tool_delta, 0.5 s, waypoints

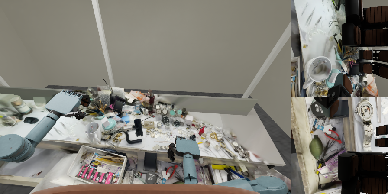R 174 681 327, -15 96 -22, -61 -26 -75, 101, tips -76 -56 119, -105 -172 114, -80 -182 111, -14 -81 62, 5 -92 52. L -329 447 453, -3 97 25, -11 -25 96, 35, tips -72 78 104, -74 121 110, -52 134 111, -12 83 62, 8 92 53. Base. Camera 698, 0 63 78, 100 1 0

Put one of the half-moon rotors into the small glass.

R509495499500500500501t500500500i500499500m500499500l500500500 L500500500500500500502t501501499i500500500m500499500r500500500 B500500500
